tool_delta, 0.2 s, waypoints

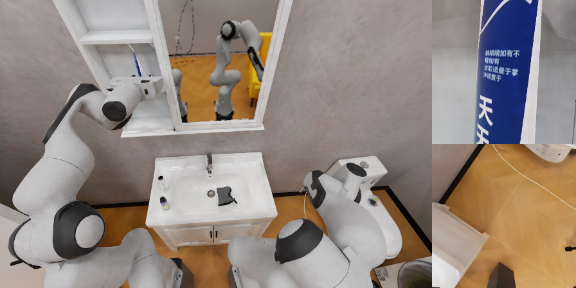R 515 854 372, 0 100 0, 63 0 -78, 78. L -317 403 727, 0 14 99, 100 -1 0, 64. Camera 1116, 0 76 66, 100 0 0

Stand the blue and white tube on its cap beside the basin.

R500500500500500500499 L501500503500500500460
